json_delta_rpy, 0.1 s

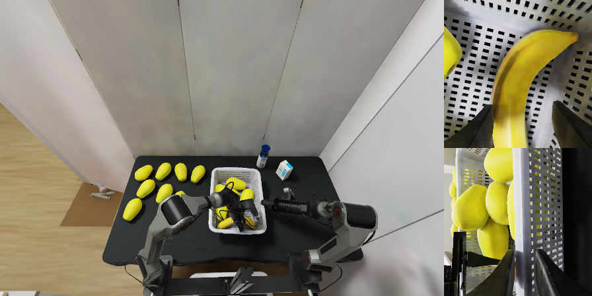R 260 -166 104, 38 77 -52, -3 -55 -83, 14. L 202 -43 58, -4 -24 -97, -97 -22 9, 50. Camera -125 70 977, 64 -3 -76, -2 -100 3

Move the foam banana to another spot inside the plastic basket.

{"right": {"grip": 0.05}, "left": {"position": {"x": 0.9, "y": 4.3, "z": 18.6}, "rotation": {"roll": 0.0, "pitch": 0.3, "yaw": 0.6}, "grip": 0.54}}
